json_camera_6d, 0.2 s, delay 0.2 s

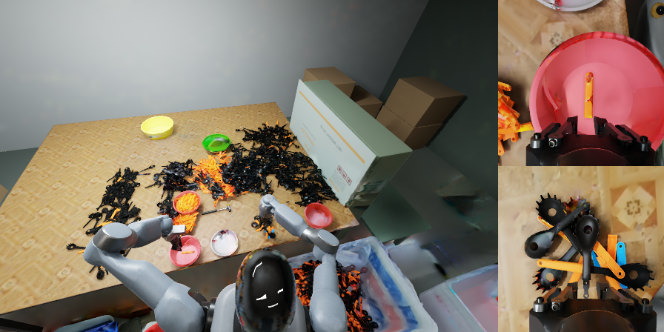R 90 404 1369, -7 68 73, 77 50 -40, 25. L -406 495 1250, 7 68 73, 11 72 -69, 23. Camera 1310, 3 -70 -71
{"right": {"position": [0.090, 0.404, 1.369], "rotation": [0.636, -0.535, 0.556, 0.768, 0.503, -0.395], "gripper": 0.025}, "left": {"position": [-0.406, 0.495, 1.250], "rotation": [0.992, -0.126, 0.028, 0.111, 0.718, -0.687], "gripper": 0.023}}

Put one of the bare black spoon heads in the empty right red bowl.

{"right": {"position": [0.089, 0.413, 1.378], "rotation": [0.635, -0.535, 0.556, 0.769, 0.503, -0.394], "gripper": 0.024}, "left": {"position": [-0.405, 0.489, 1.240], "rotation": [0.991, -0.127, 0.029, 0.112, 0.714, -0.691], "gripper": 0.024}}
